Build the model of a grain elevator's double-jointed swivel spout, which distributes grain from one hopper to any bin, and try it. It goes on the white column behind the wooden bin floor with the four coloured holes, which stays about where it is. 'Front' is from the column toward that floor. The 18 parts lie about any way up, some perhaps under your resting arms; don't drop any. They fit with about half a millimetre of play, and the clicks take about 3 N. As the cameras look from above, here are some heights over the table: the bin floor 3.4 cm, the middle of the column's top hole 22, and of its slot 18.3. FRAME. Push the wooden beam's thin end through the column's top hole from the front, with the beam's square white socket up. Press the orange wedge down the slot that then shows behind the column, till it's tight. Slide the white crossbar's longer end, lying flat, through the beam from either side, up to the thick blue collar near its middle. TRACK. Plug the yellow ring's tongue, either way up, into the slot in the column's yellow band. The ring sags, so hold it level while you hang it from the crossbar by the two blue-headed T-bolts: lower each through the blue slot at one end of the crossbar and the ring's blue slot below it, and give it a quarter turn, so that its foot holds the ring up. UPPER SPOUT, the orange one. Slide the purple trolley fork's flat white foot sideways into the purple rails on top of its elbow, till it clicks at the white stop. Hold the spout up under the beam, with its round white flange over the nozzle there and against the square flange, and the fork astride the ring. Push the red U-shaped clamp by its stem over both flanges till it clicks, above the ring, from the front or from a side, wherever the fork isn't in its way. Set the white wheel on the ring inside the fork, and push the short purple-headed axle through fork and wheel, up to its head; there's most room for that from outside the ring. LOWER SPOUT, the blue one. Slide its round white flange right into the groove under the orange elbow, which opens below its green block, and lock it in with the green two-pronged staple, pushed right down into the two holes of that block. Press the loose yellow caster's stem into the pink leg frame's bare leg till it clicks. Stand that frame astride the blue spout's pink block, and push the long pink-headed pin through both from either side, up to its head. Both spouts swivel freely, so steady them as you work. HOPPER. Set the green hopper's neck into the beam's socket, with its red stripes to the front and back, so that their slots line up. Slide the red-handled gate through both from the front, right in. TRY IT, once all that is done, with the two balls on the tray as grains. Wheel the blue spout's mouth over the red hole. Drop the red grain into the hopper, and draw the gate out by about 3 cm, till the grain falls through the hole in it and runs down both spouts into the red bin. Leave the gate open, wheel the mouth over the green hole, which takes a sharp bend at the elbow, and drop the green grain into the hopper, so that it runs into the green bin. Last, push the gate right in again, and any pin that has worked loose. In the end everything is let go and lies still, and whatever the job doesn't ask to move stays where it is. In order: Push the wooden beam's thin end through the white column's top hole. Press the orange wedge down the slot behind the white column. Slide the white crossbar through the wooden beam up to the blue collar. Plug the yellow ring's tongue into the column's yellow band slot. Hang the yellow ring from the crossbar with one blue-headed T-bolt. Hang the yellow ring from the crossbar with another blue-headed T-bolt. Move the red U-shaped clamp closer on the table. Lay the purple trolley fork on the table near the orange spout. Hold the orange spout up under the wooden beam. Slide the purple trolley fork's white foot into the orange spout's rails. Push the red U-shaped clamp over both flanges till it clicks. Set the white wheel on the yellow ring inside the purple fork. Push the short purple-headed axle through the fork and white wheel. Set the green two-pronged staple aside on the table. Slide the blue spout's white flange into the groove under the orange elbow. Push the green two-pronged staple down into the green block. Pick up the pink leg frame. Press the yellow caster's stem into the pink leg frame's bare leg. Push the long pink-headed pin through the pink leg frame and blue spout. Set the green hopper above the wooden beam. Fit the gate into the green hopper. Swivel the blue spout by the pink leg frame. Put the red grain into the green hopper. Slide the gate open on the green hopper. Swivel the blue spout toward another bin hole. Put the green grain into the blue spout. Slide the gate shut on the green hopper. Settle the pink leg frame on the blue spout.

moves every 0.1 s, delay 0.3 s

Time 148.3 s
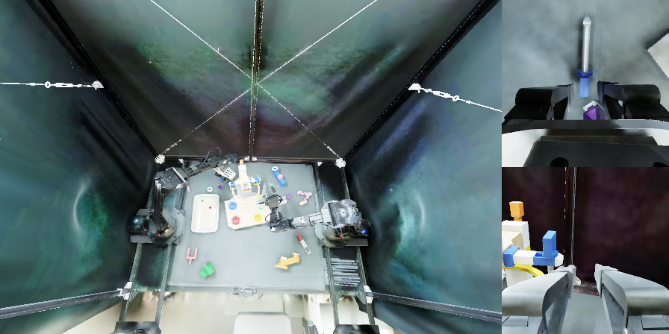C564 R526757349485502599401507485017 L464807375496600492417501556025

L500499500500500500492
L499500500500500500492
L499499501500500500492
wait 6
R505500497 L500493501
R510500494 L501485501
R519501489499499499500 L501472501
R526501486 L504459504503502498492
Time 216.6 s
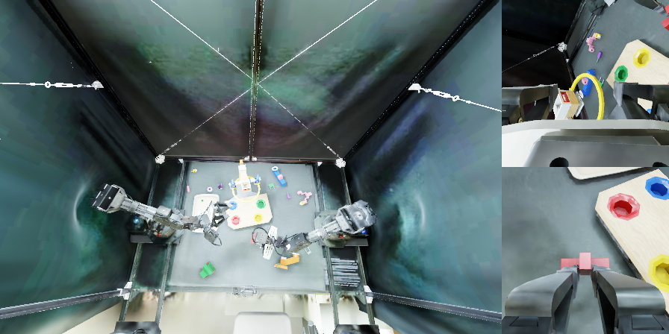C564 R513788283435571525469505405009 L482744311584544531529415543060

R499513496
R500514497
R502514497
R503514497
R503514497
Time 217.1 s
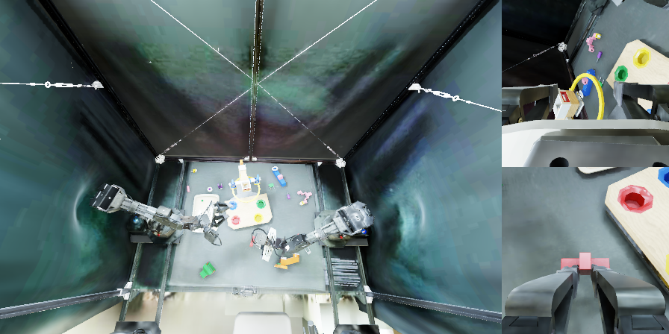C564 R512791281434572522468500405009 L482744311584544531529415543060

R503514498
R503512498
R503509498
R503508498
R503507498
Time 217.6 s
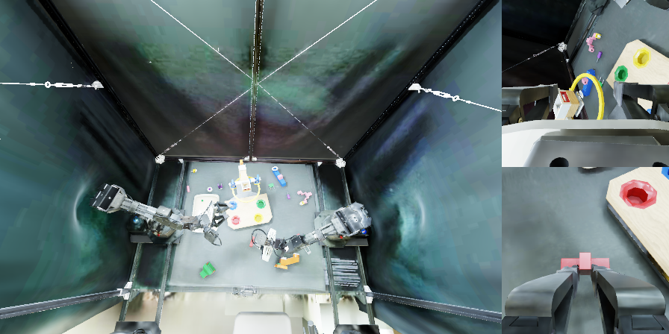C564 R512794281434571522468500405009 L482744311584544531529415543060

R503507498
R504508498
R503506498
R501504499
hold
hold
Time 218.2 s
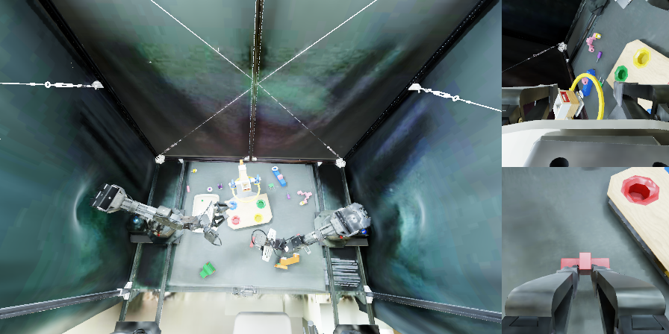C564 R512795281434572522469501405009 L482744311584544531529415543060

hold
hold
R500499500500500500514
R500499500500500500514
R500500500500500500511
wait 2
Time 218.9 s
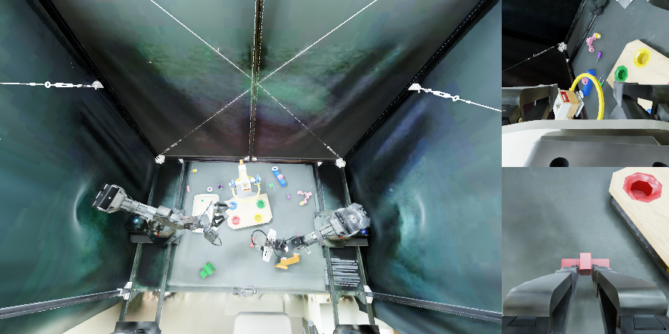C564 R513796280435573522470501405015 L482744311584544531529415543060

hold
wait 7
R500495500 L495502502501499502479
R500489501 L489505503502498504479
R500479501 L481508505504496507487
R498469500 L474509505506496509500
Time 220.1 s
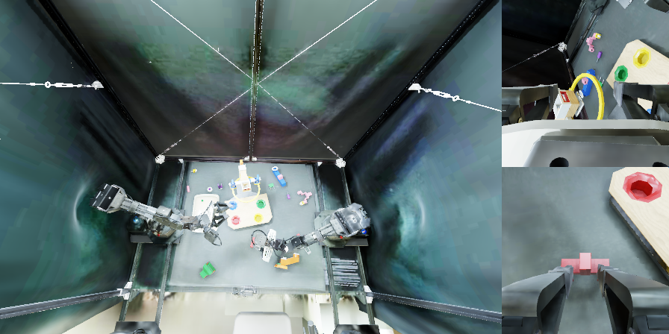C564 R513796280435573522470501405021 L481744311584545531529415543056

R497466497498500501500 L467511508507496512500
R497467495497499501500 L463514509507496514500
R497475496497500502500 L473510507505497510500
R496483498497501502500 L476513510505498512500
R495488498 L476517516506498516500
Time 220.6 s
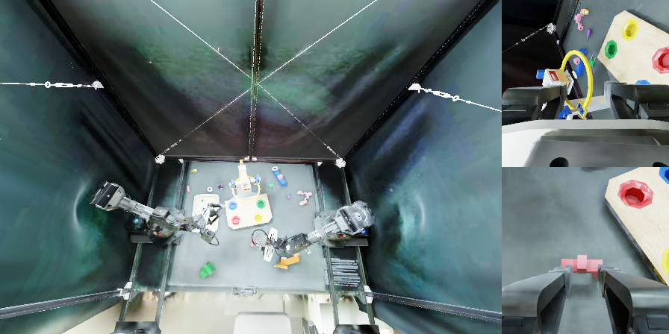C564 R514790281437574522471503404021 L471749314575553540539416538040

R495490498 L475520522506497519500
R495490499 L476521526506496521500
R495490499 L478522526504497522500
R495490499499500503500 L479523524502499523500
R496492500 L481523524500499522500
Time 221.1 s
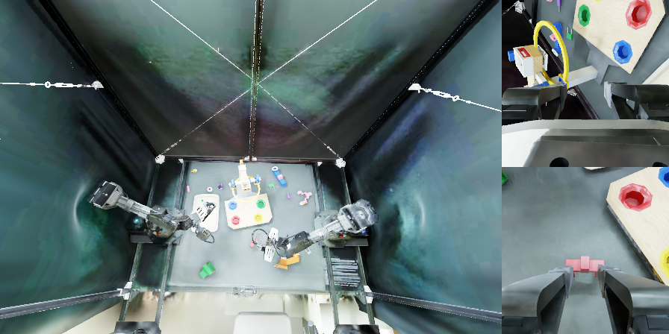C564 R515787280437575520471502404021 L460756320559565547558425531040

R497496499 L483522525498500522500
R498498500 L484521525496501521500
L485520524494501520500
L486520523491502519500
L487520522489503518500
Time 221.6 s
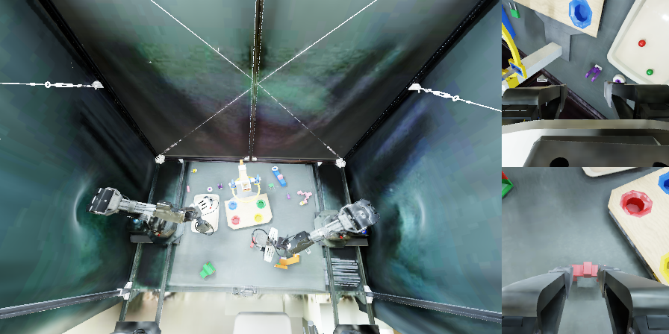C564 R514785279436574520471501404021 L451766331533581549582450527040

L489520522486505515500
L491519521485505513500
L497519524483506511500
L501519526481507509500
L510516528484506505500
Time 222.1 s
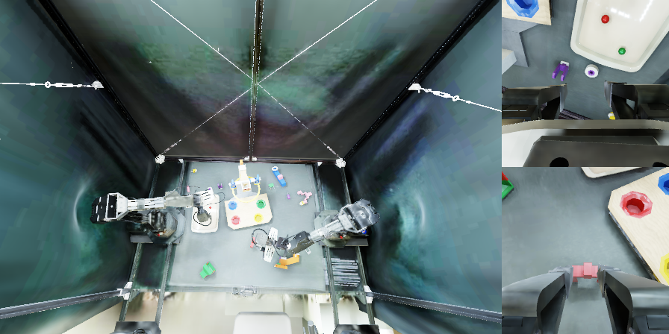C564 R513784279435574520471500404021 L444776341509593535595481525040

L515513526487504502500
L518510521490504500500
L516507517492503499500
L512503514495502499500
L510502512496502499500
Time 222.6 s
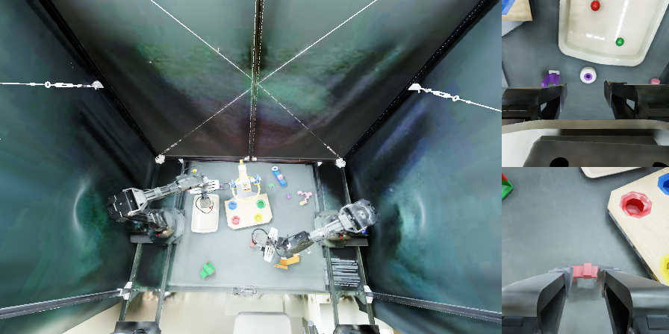C564 R513784280435574520471500404021 L446784353500599512599498516040

L508502510496502499500
L507501509497501498500
L506500508
L505500507498501498500
L505499506
